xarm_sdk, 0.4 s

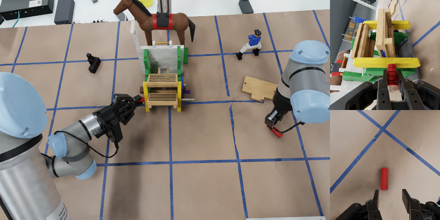R 433 -377 67, -21 -9 -97, -63 78 7, 45. L 529 110 90, 61 -73 -30, -43 2 -90, 20. Camera 175 -20 791, 40 4 -91, -2 -100 -5
right.set_servo_cartesian([433.2, -376.5, 66.9, 176.0, -12.5, -140.1])
right.set_gripper_position(436)
left.set_servo_cartesian([528.5, 109.8, 90.0, -108.4, -17.7, -134.6])
left.set_gripper_position(192)

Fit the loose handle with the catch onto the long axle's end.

right.set_servo_cartesian([431.5, -390.0, 69.4, 179.7, -14.3, -143.2])
right.set_gripper_position(441)
left.set_servo_cartesian([528.5, 109.7, 90.0, -108.4, -17.7, -134.6])
left.set_gripper_position(0)
